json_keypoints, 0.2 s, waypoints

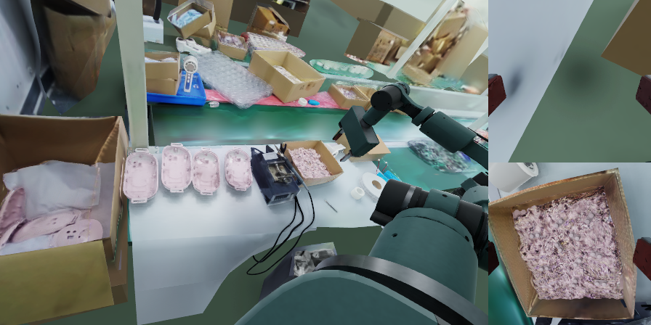R 364 -834 159, 9 -18 -98, -80 57 -18, 86. L 512 396 -186, 55 -1 -84, -1 -100 0, 86. Base. Head -47 55. Camera 290 -38 641, 32 -62 -72, -68 -68 28
{"right": {"points": [352.7, -813.0, 276.8, 406.0, -864.5, 168.6, 321.3, -803.6, 149.8]}, "left": {"points": [446.7, 397.4, -85.7, 511.5, 343.3, -186.1, 513.1, 449.3, -186.2]}, "base": [0.0, 0.0, 0.000], "head": [-0.822, 0.963]}

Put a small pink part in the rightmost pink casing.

{"right": {"points": [353.7, -812.5, 276.8, 407.3, -864.0, 168.7, 322.6, -803.2, 149.7]}, "left": {"points": [446.4, 397.7, -85.7, 511.2, 343.7, -186.1, 512.7, 449.7, -186.2]}, "base": [7.0, 0.4, 0.014]}
